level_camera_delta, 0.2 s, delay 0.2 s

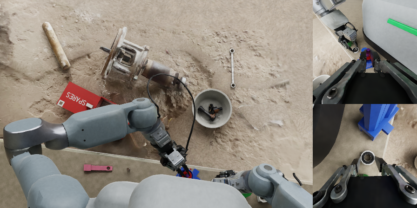R 237 1431 -13, -34 94 -4, -13 0 99, 45. L 106 1276 18, 51 59 -63, -78 1 -63, 12. Camera 1551, 0 98 21, 100 0 0

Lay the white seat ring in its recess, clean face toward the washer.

R500500500500500500455 L500513499500500500488
